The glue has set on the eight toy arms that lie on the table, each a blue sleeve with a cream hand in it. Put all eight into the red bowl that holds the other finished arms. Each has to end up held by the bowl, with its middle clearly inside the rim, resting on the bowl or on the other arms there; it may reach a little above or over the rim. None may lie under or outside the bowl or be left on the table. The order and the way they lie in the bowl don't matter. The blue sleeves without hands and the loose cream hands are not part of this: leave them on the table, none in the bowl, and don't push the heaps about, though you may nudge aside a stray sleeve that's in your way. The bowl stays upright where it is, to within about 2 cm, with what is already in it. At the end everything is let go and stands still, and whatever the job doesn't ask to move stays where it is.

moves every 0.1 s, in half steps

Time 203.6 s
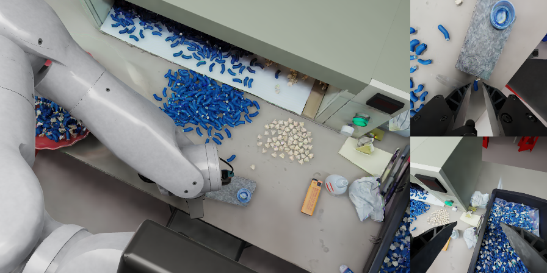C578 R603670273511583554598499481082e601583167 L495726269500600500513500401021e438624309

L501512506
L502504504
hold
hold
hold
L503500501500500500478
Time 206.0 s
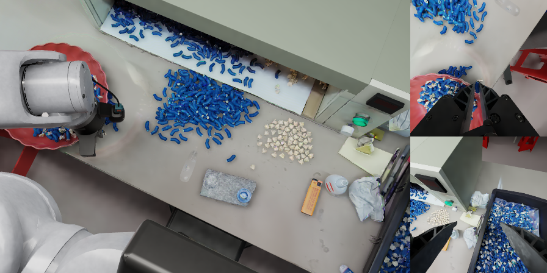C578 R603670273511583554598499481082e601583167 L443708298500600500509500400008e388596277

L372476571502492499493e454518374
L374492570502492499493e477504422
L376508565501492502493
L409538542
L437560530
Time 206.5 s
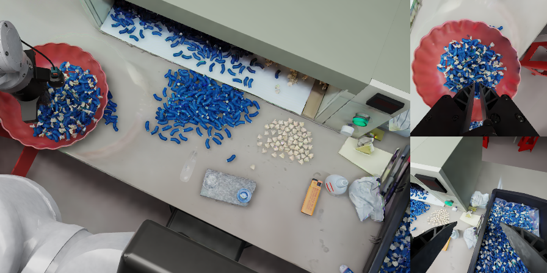C578 R603670273511583554598499481082e601583167 L417711314501600501513501401008e383597263

L471554509
L486536504
L498518501
L499506498
hold
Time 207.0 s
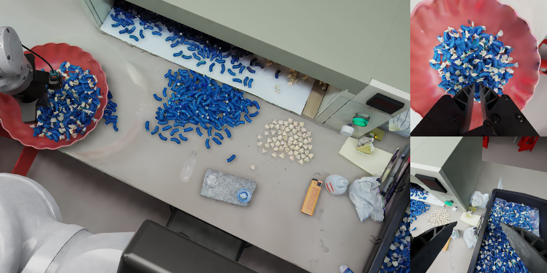C578 R603670273511583554598499481082e601583167 L414717315500600500513500401008e385597269

hold
hold
L502498499500500500540
L500496500500500500540
L500484500500500500532
L500476500500500500512
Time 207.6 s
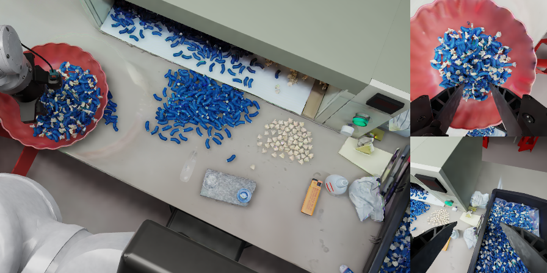C578 R603670273511583554598499481082e601583167 L414715315500600500512500401048e384597267

L498450496
L496428491
L494420487
L491420480
L490442483
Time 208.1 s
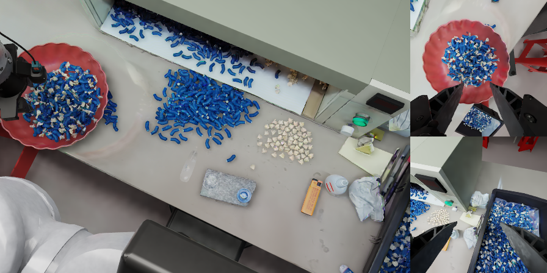C578 R603670273511583554598499481082e601583167 L413698311500600500512500401049e381597253

L492466488
L494486492
L496496497
hold
hold
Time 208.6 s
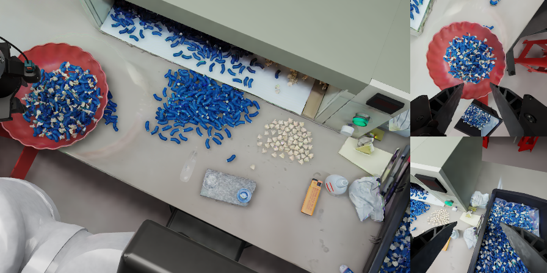C578 R603670273511583554598499481082e601583167 L412695310500600500513500401049e381596249

hold
hold
hold
hold
hold
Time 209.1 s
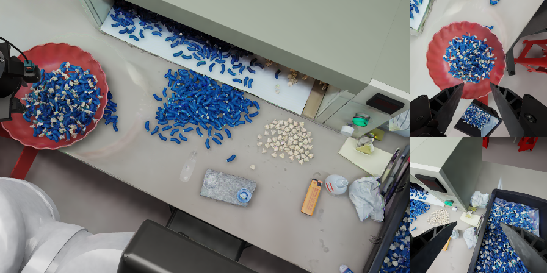C578 R603670273511583554598499481082e601583167 L412695310500600500513500401049e381596249

hold
hold
hold
hold
hold
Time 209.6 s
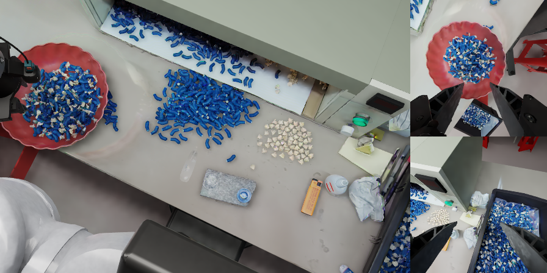C578 R603670273511583554598499481082e601583167 L412695310500600500513500401049e381596249

done
